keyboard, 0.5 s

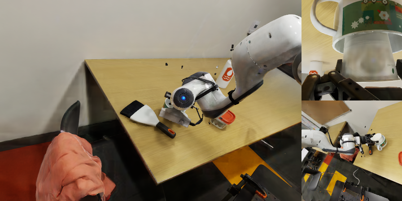R 314 567 824, 25 58 77, -95 1 31, 82. Camera 683, 17 58 79, 96 -28 0

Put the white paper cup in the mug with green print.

> f4 x1
